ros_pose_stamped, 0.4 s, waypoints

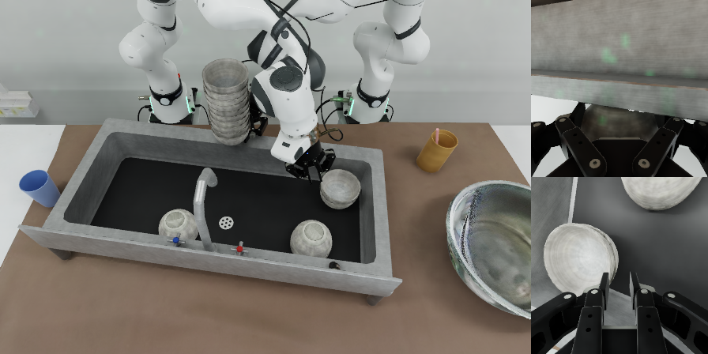R 502 112 130, 6 30 -95, 12 -95 -29, 26. L 348 -127 135, 87 -48 -10, 48 88 -1, 85. Camera 1046 -44 895, -58 2 -81, 1 100 2
right_pose: {position: {x: 0.5019, y: 0.1118, z: 0.1300}, orientation: {x: -0.986, y: -0.054, z: -0.039, w: 0.150}}
right_gripper: {position: 0.0258}
left_pose: {position: {x: 0.3475, y: -0.1274, z: 0.1351}, orientation: {x: 0.181, y: 0.720, z: -0.170, w: 0.648}}
left_gripper: {position: 0.0853}

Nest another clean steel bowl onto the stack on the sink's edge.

right_pose: {position: {x: 0.5022, y: 0.1247, z: 0.1228}, orientation: {x: -0.986, y: -0.049, z: -0.032, w: 0.157}}
right_gripper: {position: 0.0261}
left_pose: {position: {x: 0.3468, y: -0.1266, z: 0.1344}, orientation: {x: 0.179, y: 0.721, z: -0.170, w: 0.648}}
left_gripper: {position: 0.0816}
